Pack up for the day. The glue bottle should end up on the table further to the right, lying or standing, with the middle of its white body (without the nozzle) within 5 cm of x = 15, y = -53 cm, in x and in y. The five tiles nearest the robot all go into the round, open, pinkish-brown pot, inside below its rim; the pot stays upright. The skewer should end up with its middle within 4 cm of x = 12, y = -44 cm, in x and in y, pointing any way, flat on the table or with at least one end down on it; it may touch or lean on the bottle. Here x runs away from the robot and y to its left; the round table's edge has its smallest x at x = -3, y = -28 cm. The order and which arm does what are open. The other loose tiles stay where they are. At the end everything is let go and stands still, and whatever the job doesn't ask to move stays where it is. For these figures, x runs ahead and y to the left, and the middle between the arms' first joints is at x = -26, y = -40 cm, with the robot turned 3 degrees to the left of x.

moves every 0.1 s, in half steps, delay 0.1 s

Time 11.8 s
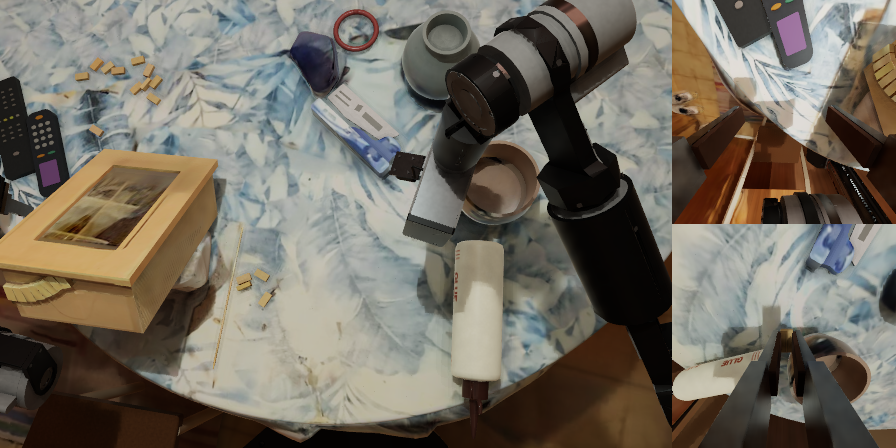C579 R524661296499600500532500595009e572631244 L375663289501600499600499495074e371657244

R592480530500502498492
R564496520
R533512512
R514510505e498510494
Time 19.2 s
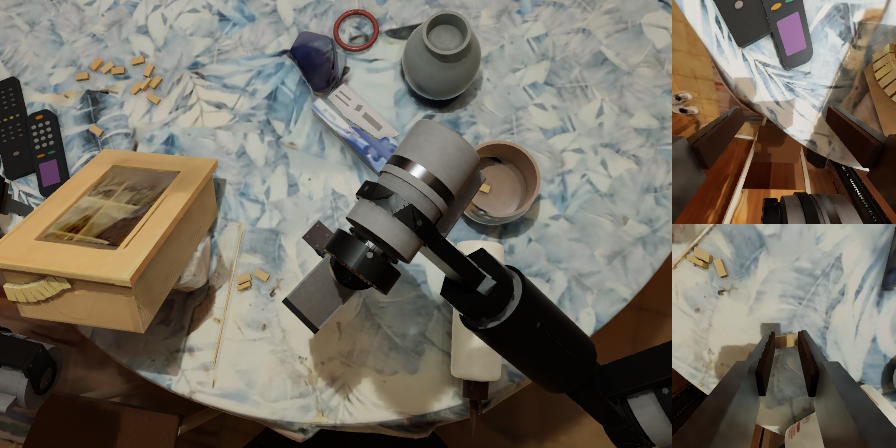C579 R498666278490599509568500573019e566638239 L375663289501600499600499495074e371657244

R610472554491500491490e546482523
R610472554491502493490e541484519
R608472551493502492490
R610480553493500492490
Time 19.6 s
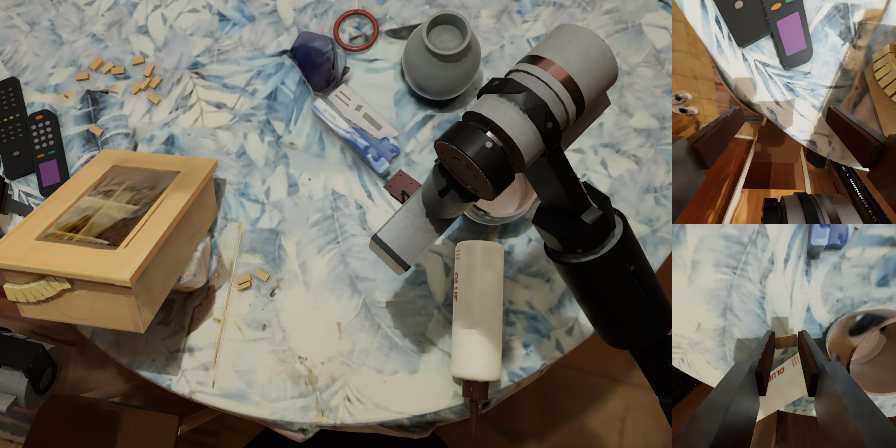C579 R519661287496600503568500573019e575635243 L375663289501600499600499495074e371657244

R608490553493500492490
R589518542496502494490e532510498
R568542533
R541564519
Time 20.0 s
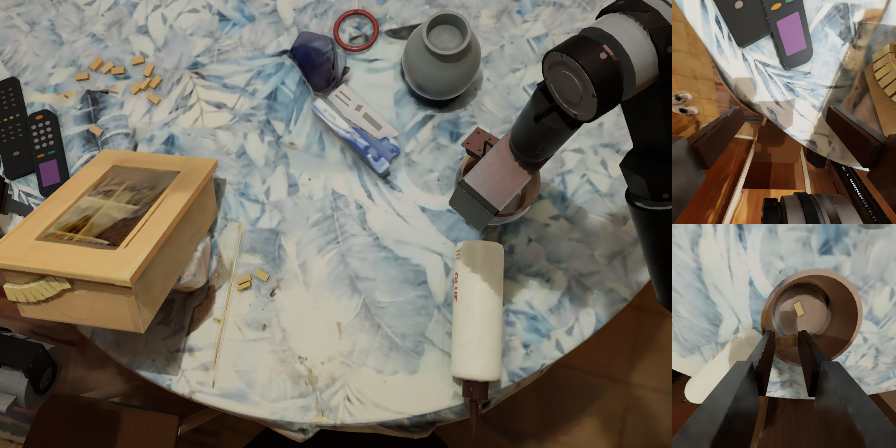C579 R538664297500600500569500573019e584635244 L375663289501600499600499495074e371657244

R523578508
R510564501e492542474
R504544500e482532477
R498522498498500500514
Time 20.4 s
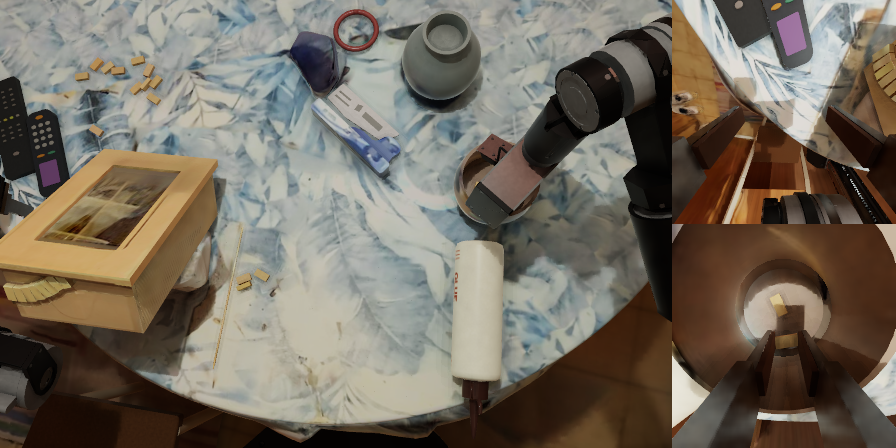C579 R541678298500600500569500572022e586642241 L375663289501600499600499495074e371657244

R500506498498500500510
hold
hold
hold
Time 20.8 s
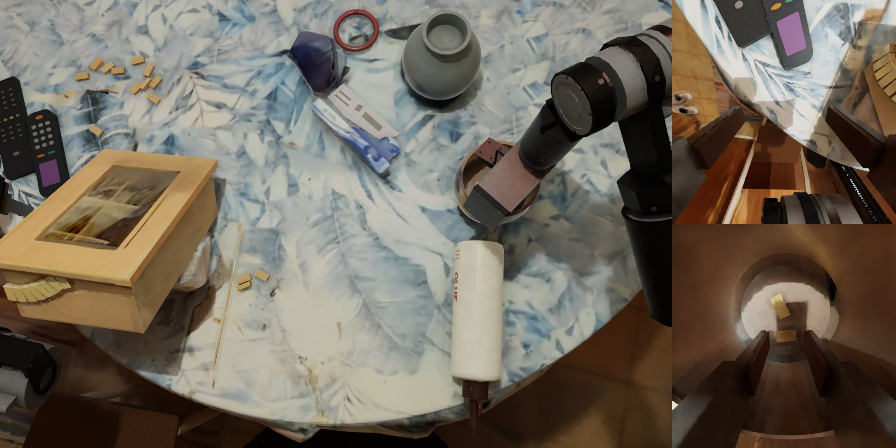C579 R540678298500600499569500572029e585643240 L375663289501600499600499495074e371657244

hold
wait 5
R500476500
R500452500
R486432495
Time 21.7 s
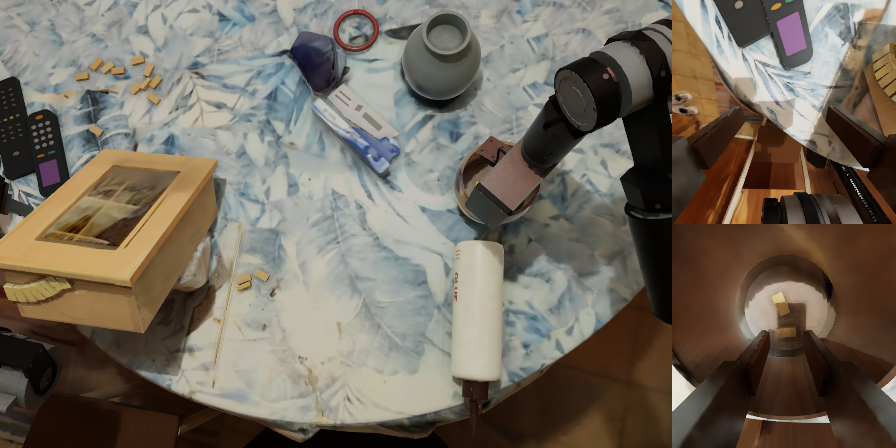C579 R540671297500600499569501573029e583640241 L375663289501600499600499495074e371657244

R471422490504502502500
R442440478508504505500e444492496
R420462468511506507500e429510481
R399492455513510509500
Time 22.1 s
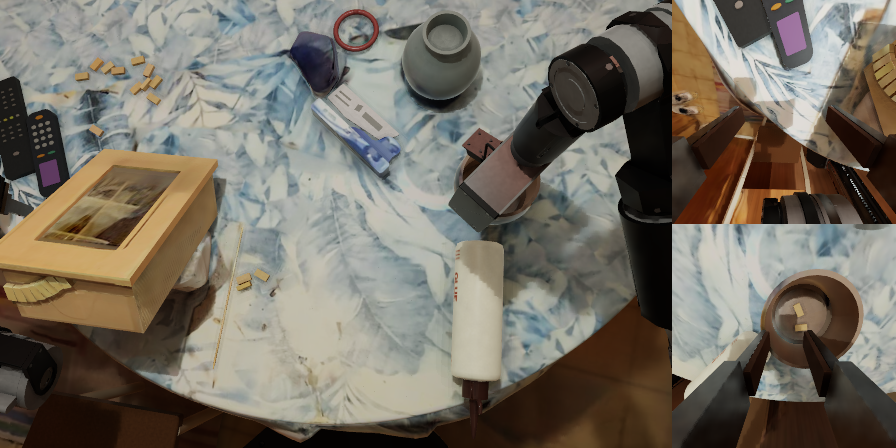C579 R529661293497600504571499571029e575639240 L375663289501600499600499495074e371657244

R390510451515512511500
R388520450515512513500
R390522449517514515500
R390524449519514515500
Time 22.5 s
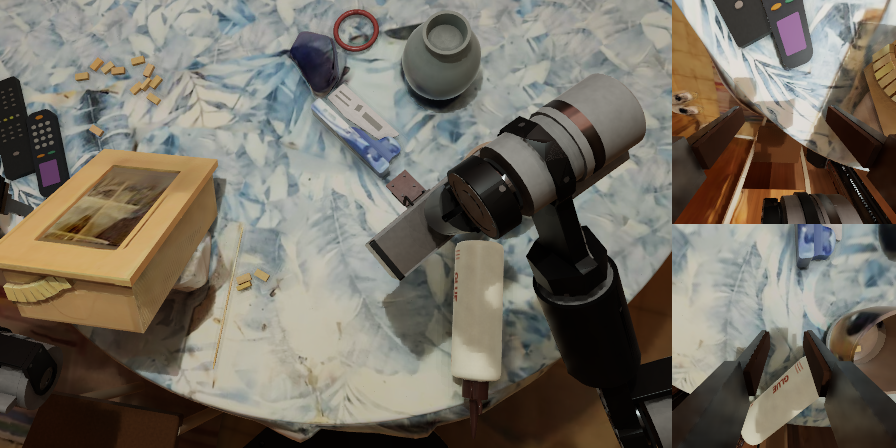C579 R506664283489598518578498562029e561647231 L375663289501600499600499495074e371657244

R388524450519514513500
R388522450517514513500
R390522447517514515500e463526454
R390524447517514513500e469518462
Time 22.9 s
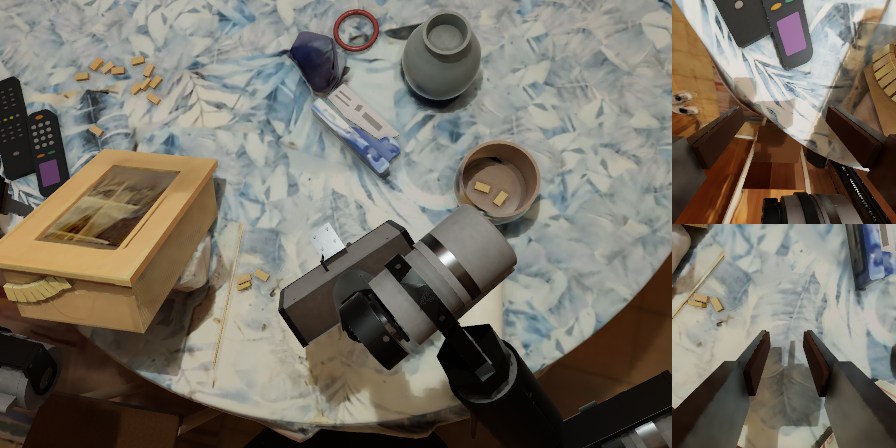C579 R481668273481592533585499552029e551654219 L375663289501600499600499495074e371657244

R392524451517512511500
R407518454513508509500
R419516460508506505500e508458552
R446510478506504502500e513444567
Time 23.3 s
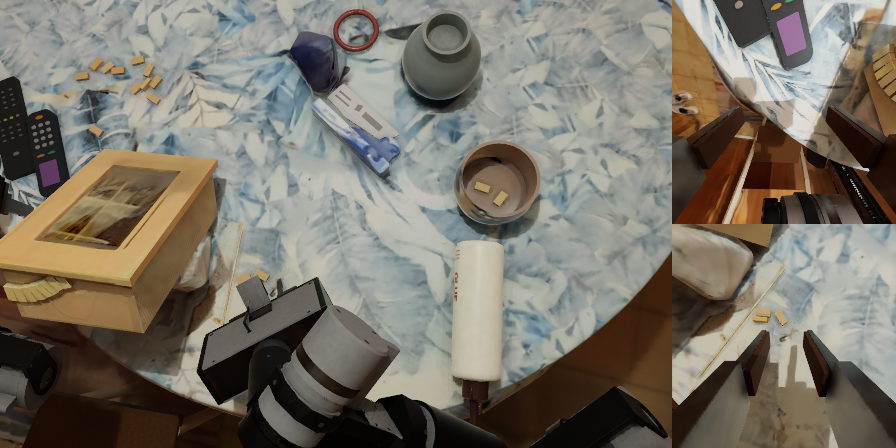C579 R460673263477587543589501546029e547652219 L375663289501600499600499495074e371657244

R469506490
R484502495
R498498504e500496504
Re499512490
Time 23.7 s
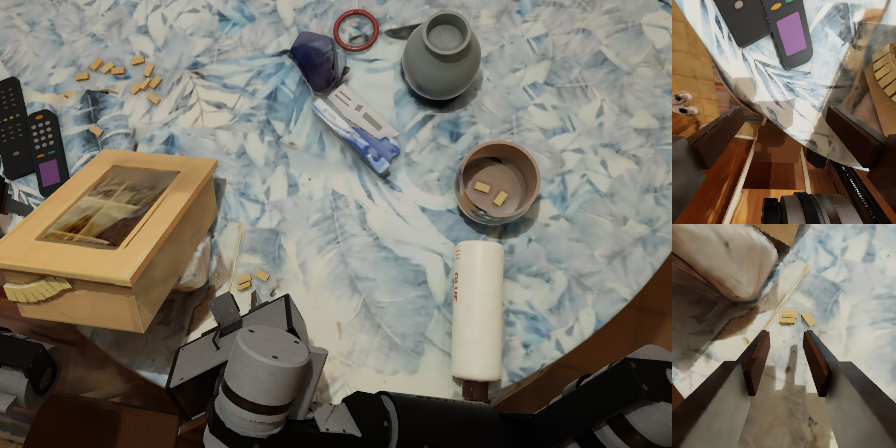C579 R456674262478587544589499545029e549644228 L375663289501600499600499495074e371657244

Re499512490
Re499512490
R493516515500502502500
R486532529
R488534525e499512492
